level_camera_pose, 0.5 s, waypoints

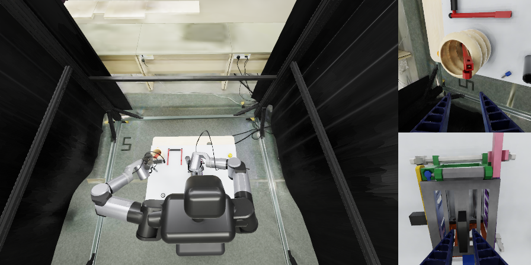R -11 1328 252, 1 100 1, 100 -1 2, 25. L -374 1259 346, 0 87 49, 4 49 -87, 40. Camera 1440, 1 91 42, 100 -1 0
R497832313501600501600499502025 L406815337500587549504549413040

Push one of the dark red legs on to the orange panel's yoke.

R497832313500600501600500502026 L407818337499587550499550413038
